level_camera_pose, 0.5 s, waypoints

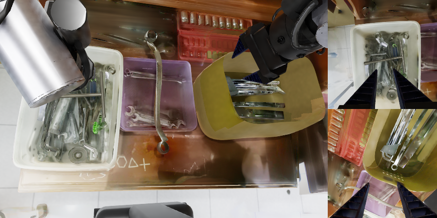R 325 510 269, 3 99 14, 49 11 -87, 58. L -84 534 217, 1 94 33, 100 0 -1, 34. Camera 717, 23 94 27, 97 -24 0
R581628317503599514549511413058 L479633304501594533600500499034

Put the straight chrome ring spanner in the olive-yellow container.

R573627316501599512563508423059 L479633304501595533600500499035
